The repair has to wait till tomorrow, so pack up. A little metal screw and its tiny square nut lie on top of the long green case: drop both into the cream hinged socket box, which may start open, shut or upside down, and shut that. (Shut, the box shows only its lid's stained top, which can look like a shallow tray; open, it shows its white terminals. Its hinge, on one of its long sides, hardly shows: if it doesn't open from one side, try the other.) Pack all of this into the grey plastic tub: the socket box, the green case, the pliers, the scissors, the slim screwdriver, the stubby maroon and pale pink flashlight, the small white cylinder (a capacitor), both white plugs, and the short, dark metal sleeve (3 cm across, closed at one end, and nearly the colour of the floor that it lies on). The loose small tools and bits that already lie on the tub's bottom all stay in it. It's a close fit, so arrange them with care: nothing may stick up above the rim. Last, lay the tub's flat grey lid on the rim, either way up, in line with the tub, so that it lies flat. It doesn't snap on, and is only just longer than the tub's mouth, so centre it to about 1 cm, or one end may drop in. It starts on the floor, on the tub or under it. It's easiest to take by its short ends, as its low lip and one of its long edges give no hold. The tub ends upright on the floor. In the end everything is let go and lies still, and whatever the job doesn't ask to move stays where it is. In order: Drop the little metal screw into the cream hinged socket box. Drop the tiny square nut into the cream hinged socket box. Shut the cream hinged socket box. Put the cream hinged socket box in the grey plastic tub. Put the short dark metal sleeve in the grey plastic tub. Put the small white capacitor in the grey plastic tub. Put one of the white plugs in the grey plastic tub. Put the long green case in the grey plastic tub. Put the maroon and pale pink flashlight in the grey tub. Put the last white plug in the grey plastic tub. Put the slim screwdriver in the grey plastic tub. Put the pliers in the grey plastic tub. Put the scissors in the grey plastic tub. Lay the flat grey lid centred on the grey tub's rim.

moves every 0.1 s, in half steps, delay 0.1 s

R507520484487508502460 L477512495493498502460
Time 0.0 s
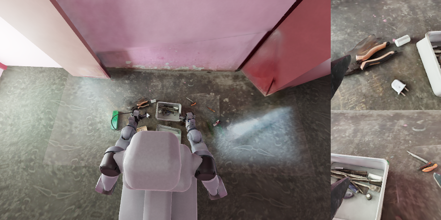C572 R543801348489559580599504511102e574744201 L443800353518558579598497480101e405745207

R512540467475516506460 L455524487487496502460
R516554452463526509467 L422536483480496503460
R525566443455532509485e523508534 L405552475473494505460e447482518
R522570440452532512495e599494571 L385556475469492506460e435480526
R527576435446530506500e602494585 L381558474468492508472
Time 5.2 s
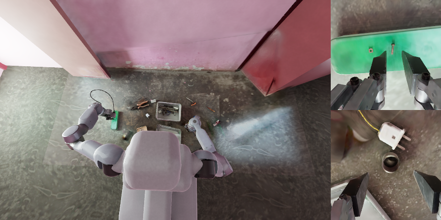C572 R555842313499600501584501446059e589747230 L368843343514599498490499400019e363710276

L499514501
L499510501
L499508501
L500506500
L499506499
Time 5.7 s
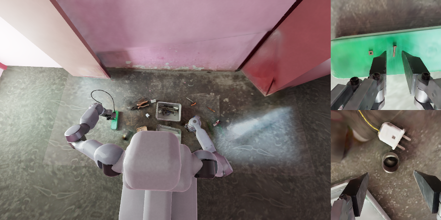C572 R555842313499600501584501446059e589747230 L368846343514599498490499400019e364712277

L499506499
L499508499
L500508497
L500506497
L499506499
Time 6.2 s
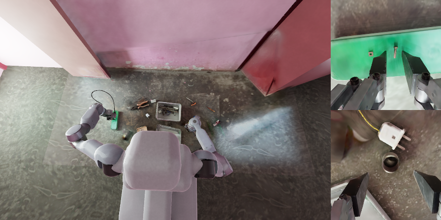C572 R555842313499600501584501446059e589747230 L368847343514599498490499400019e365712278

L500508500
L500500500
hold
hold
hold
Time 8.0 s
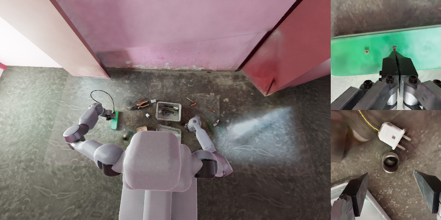C572 R555842313499600501584501446059e589747230 L367842342514599497490499400001e363710276

L504484510
L504496504
L501498504
L501498504
L501496504
L501498504
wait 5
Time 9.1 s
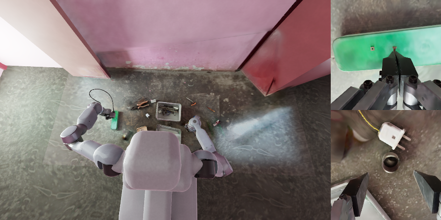C572 R555842313499600501584501446059e589747230 L368840343514599498490499401001e361707274

L528498491499502499499
L556498479
L597498463500506497499
L622498451499508496499
L641496444497508494499
L646496444500508494499
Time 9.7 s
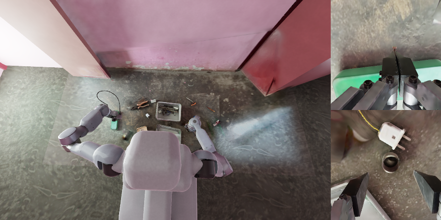C572 R555842313499600501584501446059e589747230 L391839336516599497488499401001e360707272

L646496441500508494499
L646496438497510494499
L648496443498510493499
L648494443500508494499e520544497
L635500444499508496499e527550498
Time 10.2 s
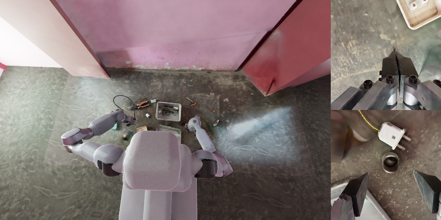C572 R555842313499600501584501446059e589747230 L425838323518598497482500402001e362712272

L632502447498506493499
L579522468
L538542478
L504534490
L498514493
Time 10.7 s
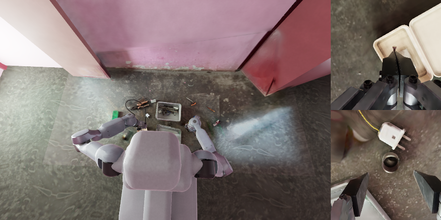C572 R555842313499600501584501446059e589747230 L444843316521598495479500402001e368721273

L496504499
hold
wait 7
L499516499
L499534499500496500499
L499540496497494500499
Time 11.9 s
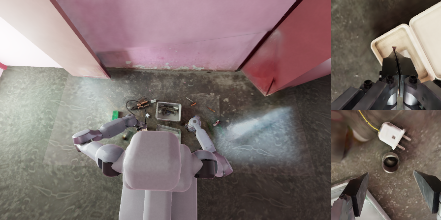C572 R555842313499600501584501446059e589747230 L444846317521598496480500402001e369722273

L499536496
L497520500500496500514
L499506499500498500511
L499500499500500500508
hold
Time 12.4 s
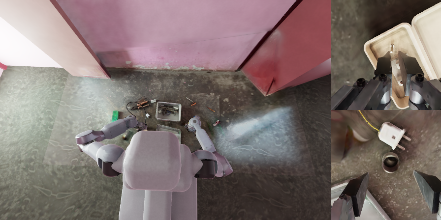C572 R555842313499600501584501446059e589747230 L444851316521598495482499402011e371725272

hold
hold
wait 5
L497474503
L496448504
L459444525501496501507
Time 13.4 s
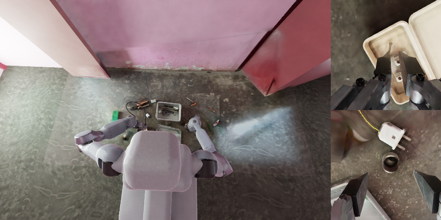C572 R555842313499600501584501446059e589747230 L442846316521598495482499402011e369722272

L428452539501494501507
L392476554501492504505
L384494560501492504500
L371504559500490506500
L369506560500490506500
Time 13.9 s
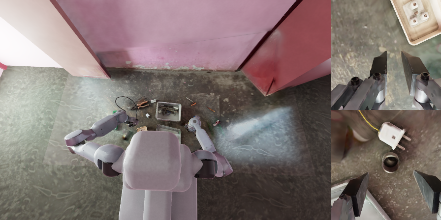C572 R555842313499600501584501446059e589747230 L418840328520598497487499401018e363713271

L369506560500490506500
L369504560500488506500
L367504560500488506500e506506506
L368504561501490504500e510514513
L383504554501490504500
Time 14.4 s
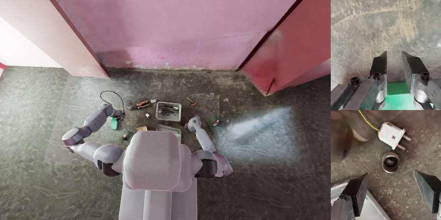C572 R555842313499600501584501446059e589747230 L387841342517599499494499400018e363712273

L390504547500490506500
L419502538500492503500
L437502528500492503500
L468504513
L490502504
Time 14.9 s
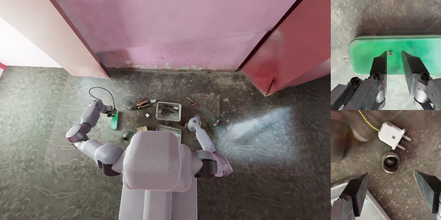C572 R555842313499600501584501446059e589747230 L368842350514599500500500400018e366714277

hold
hold
hold
hold
hold
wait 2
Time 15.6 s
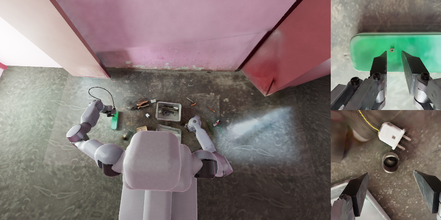C572 R555842313499600501584501446059e589747230 L369842350514599499500499400018e366715278

hold
L499506501
L499512501
L500514500
L497514500500502500500
L499516499
L497516500
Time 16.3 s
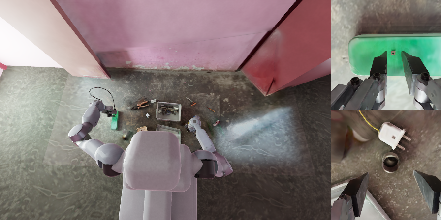C572 R555842313499600501584501446059e589747230 L369845351515599499500499400018e368716279

L497512500
L497508500
L497506500
L499506499
L499506499
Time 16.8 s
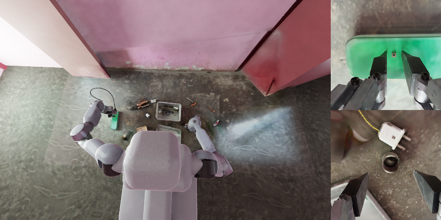C572 R555842313499600501584501446059e589747230 L369847351515599499500499400018e369718280

L499506499
L499508499
L500500500
hold
hold
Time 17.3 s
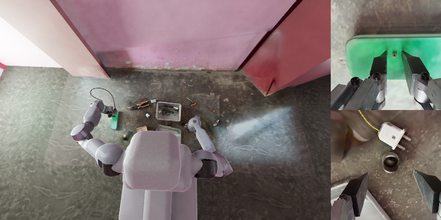C572 R555842313499600501584501446059e589747230 L369847351515599499500499400018e369718280

hold
L500502500
L500504500
L500504500500500500481
L500502500500500500481
L500502497500500500490
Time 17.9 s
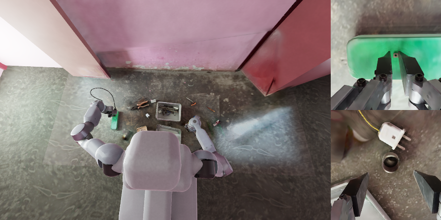C572 R555842313499600501584501446059e589747230 L369847351515599499499499400004e369718280

hold
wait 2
L497492497
L499484499
L500464500
L503450503
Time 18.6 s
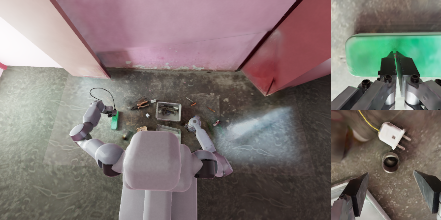C572 R555842313499600501584501446059e589747230 L369844350514599499500499400004e368716279

L504464504
L507488504
L506498503
hold
L503498503
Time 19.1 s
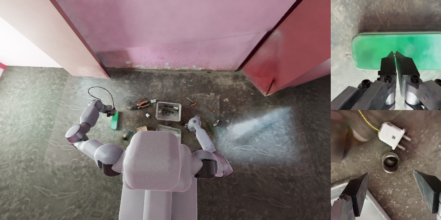C572 R555842313499600501584501446059e589747230 L369840350514599499500499400004e365713276

L503498503
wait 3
L524498493499498499496
L546498481500494497496
L577498463500492497496
L595498450500492497496
L618496447501492496496
L624496442500490497496
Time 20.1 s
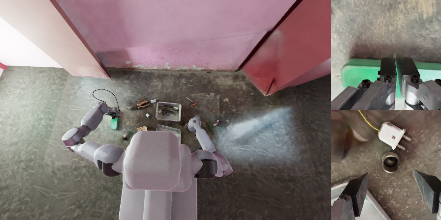C572 R555842313499600501584501446059e589747230 L387839343516599502509500400004e362712271

L626496441499490496496
L626494441500492494496
L624494442501490496496
L624494439500490494496
L626494439500490494496
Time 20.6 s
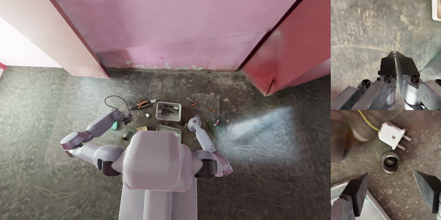C572 R555842313499600501584501446059e589747230 L418838329518598504521500402004e362714265

L625494443499490496496e521546476
L617502446499490496496e527552478
L603508455501490496496
L559526468
L521540484
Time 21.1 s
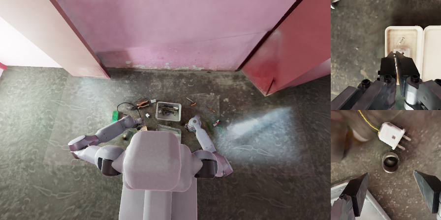C572 R555842313499600501584501446059e589747230 L444840318522597506529499404004e366722263

L500528497
L494512497
L494502500
L497502500
L497502500
L496502499
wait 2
L497518497
L496534493500498500496
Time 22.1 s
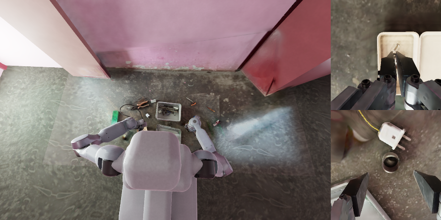C572 R555842313499600501584501446059e589747230 L443844318521598506529500404004e368724265

L498540487
L500538486
L500522494499498499514
L500508497499498499508
L501500499500500500505
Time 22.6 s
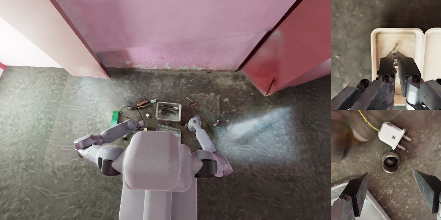C572 R555842313499600501584501446059e589747230 L443851316521598506530499405012e369726265

hold
hold
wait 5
L499478499
L500454497503500500500
L497440472523502494538
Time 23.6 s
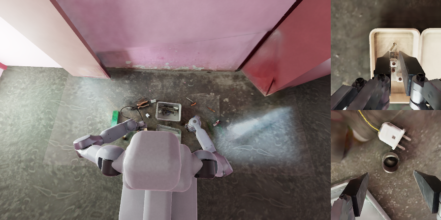C572 R555842313499600501584501446059e589747230 L443847316520598506530500405012e367723261

L499438443541506489538
L500458400545510488527
L505474394549510487508
L497494388548508488500
L494508388544508489500
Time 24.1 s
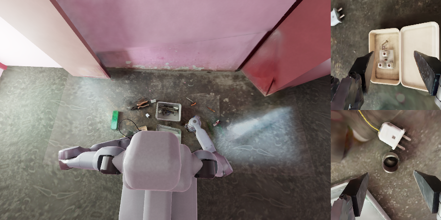C572 R555842313499600501584501446059e589747230 L443835301533581549526542413049e359712246

L488534424521504495500
L487554456503502500500
L499546513
L509548528
L513538544
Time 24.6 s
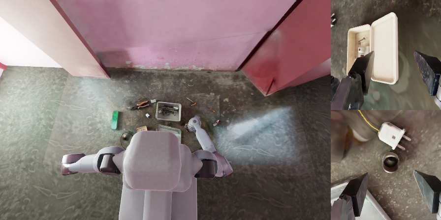C572 R555842313499600501584501446059e589747230 L444845293536575556526550417049e361716240

L508532547
L499504538
L492476528
L489462523
L492458523499500499500
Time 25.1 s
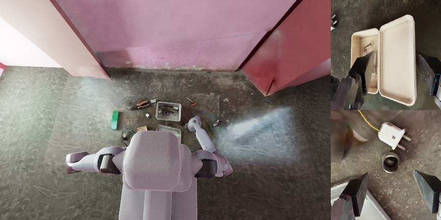C572 R555842313499600501584501446059e589747230 L444845300535575556526550417049e362718242

L493470518487500496500
L495482517477500492500
L496484524473500491500
L493486527469500489500
L493486530469500489500
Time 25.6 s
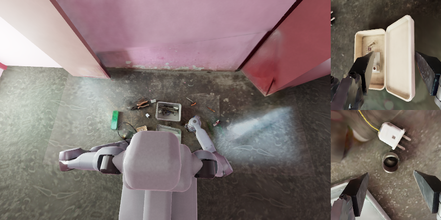C572 R555842313499600501584501446059e589747230 L443841302541583538529527408049e358712247

L489488531469500489500
L486488534470500491500
L479488541472500492500
L470492557483500497500
L459498571494500500500
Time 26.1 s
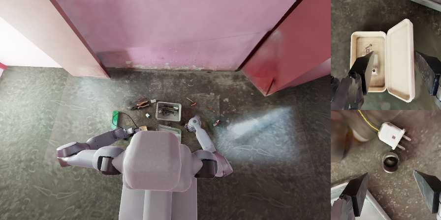C572 R555842313499600501584501446059e589747230 L441838309549586514529499404049e358710253

L466514567
L471526564
L481534546
L485538533
L489536517
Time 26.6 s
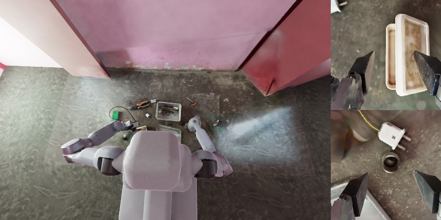C572 R555842313499600501584501446059e589747230 L436844321549586514529499404049e361716257

L492530509
L493518504e508514494
L496506501e504508493
L496502501
L496502501
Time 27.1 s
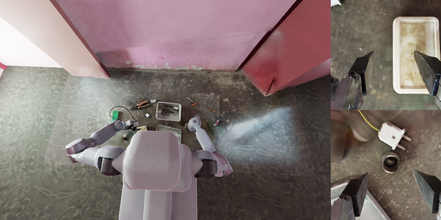C572 R555842313499600501584501446059e589747230 L436847322549586514529498404049e363719257

L496504501
L496502501
L496502501
L496502501
L496502501
L496502501
L500496483
L504488467
L509484459500502500500
L512482464
L507490479500502500536
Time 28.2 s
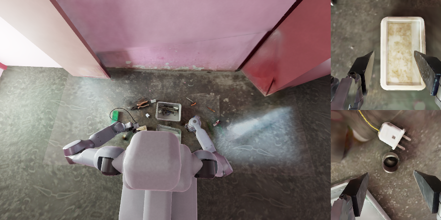C572 R555842313499600501584501446059e589747230 L437845316549586514529500404049e361717255

L501496490500502500536
L499498499500502500526
L499500499500500500508
hold
hold
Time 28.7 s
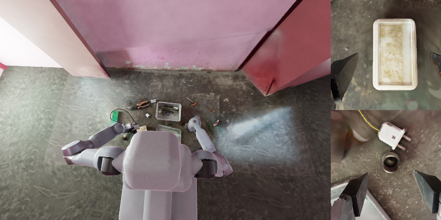C572 R555842313499600501584501446059e589747230 L437845315549586514529500404085e361716255

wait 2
L499516499
L500534497
L499542499
L499540501
L497524506499500501460
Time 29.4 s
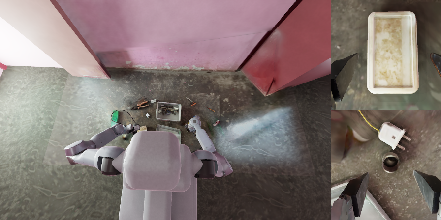C572 R555842313499600501584501446059e589747230 L437851315549586514528499404085e363719255

L497508503499500501460
L497500506500500500460
L499500504500500500460
L499500504500500500460
L499500504501500501460
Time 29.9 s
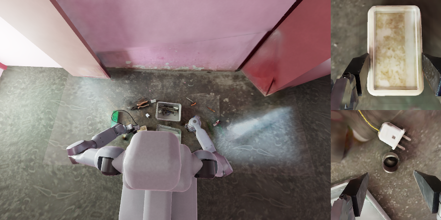C572 R555842313499600501584501446059e589747230 L437852315549586513528498404056e364721255

hold
hold
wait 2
L501474501
L500446500
L504406501
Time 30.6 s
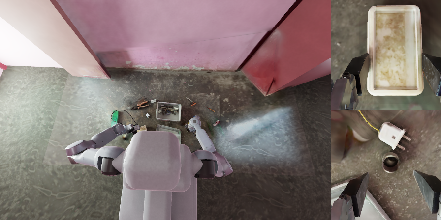C572 R555842313499600501584501446059e589747230 L436848315548587514529499404056e362717255

L507382498
L533376509500506497490
L558382517499508496490
L601426537500514494490
L624472550499518496490
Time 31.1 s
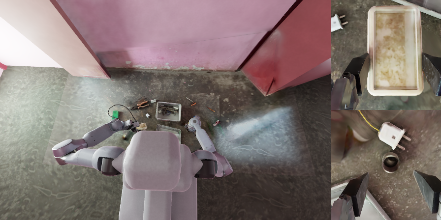C572 R555842313499600501584501446059e589747230 L444823319548587510524498403056e359709258

L641494553496518496490
L627500556497518497490
L625500557497518497490e583582578
L624504556497518500490e593572585
L627504556496516499490
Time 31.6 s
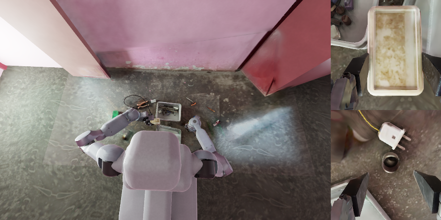C572 R555842313499600501584501446059e589747230 L479823331550586498507494400056e377729276

L622504555496516499490
L620506555494518500490
L620508555496518501490
L608516552497516500490
L594524544496514501490
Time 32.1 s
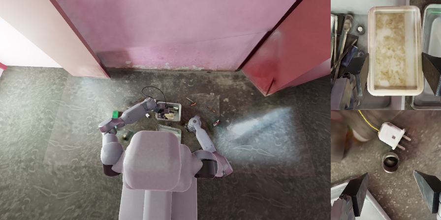C572 R555842313499600501584501446059e589747230 L512824344551585487491490401056e404738296

L546560528497506503490
L513584513
L487592499
L494576492
L499556496
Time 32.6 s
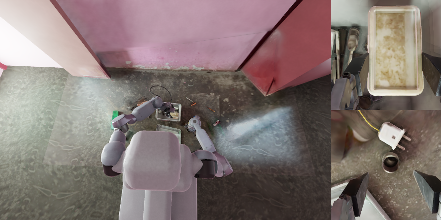C572 R555842313499600501584501446059e589747230 L518841348549586485488490401056e421740302

L496546496
L496526496499500501514
L499510496499500501508
L501500496499500499506
hold
